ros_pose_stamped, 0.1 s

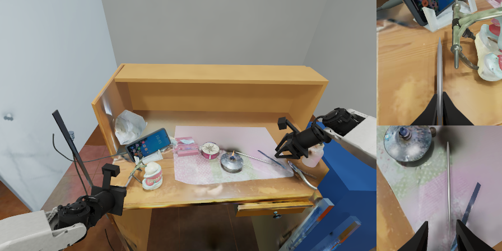R 637 -273 80, 22 53 -82, 89 -46 -6, 31. L 514 277 28, 78 -18 -60, -23 -97 0, 6. Base. Camera 155 61 577, 79 0 -61, 0 -100 0
right_pose: {position: {x: 0.6374, y: -0.2735, z: 0.0805}, orientation: {x: -0.819, y: -0.487, z: -0.243, w: 0.182}}
right_gripper: {position: 0.0306}
left_pose: {position: {x: 0.5143, y: 0.2773, z: 0.0277}, orientation: {x: 0.887, y: -0.106, z: 0.447, w: 0.051}}
left_gripper: {position: 0.0061}
base: {forward: 0.0000, left: 0.0000, turn_left: 0.000}

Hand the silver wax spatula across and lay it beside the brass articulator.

right_pose: {position: {x: 0.6384, y: -0.2766, z: 0.0792}, orientation: {x: -0.818, y: -0.488, z: -0.244, w: 0.181}}
right_gripper: {position: 0.0324}
left_pose: {position: {x: 0.5176, y: 0.2792, z: 0.0253}, orientation: {x: 0.885, y: -0.104, z: 0.451, w: 0.048}}
left_gripper: {position: 0.0000}
base: {forward: 0.0000, left: 0.0001, turn_left: 0.000}
